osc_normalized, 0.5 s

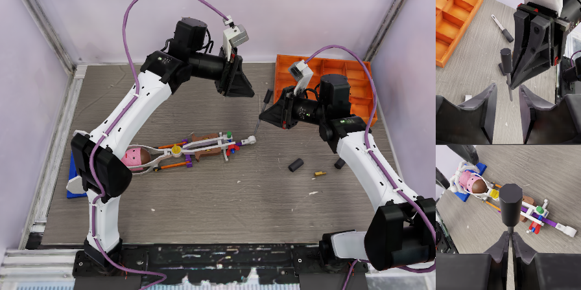R 334 -126 245, 50 81 -32, 62 -59 -52, 5. L 364 -82 321, 5 -94 -33, -92 -17 36, 25. Camera -162 -9 962, 49 1 -87, -1 -100 -2

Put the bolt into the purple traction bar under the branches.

[0.006, 0.003, 0.010, 0.006, -0.013, 0.006, 1.00, 0.000, 0.000, 0.000, 0.000, 0.000, 0.000, 0.41]
